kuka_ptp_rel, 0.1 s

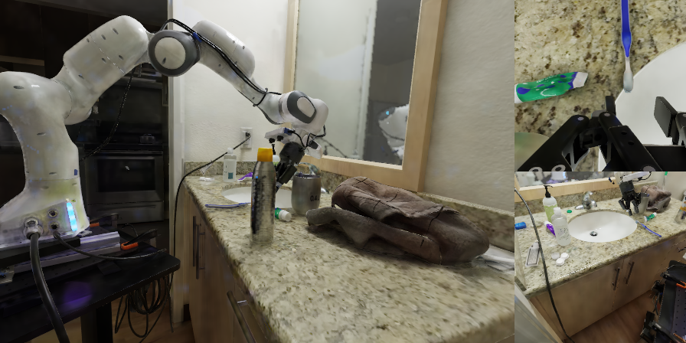R joints -48 51 19 -69 -21 82 7, 458 -376 49, -55 20 -81, 53 83 -15, 44. Camera -213 -811 219, 80 58 -14, 59 -80 4

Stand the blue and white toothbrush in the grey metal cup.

PTP_REL {A1 0.00, A2 -0.01, A3 0.03, A4 0.04, A5 -0.02, A6 -0.05, A7 0.01}
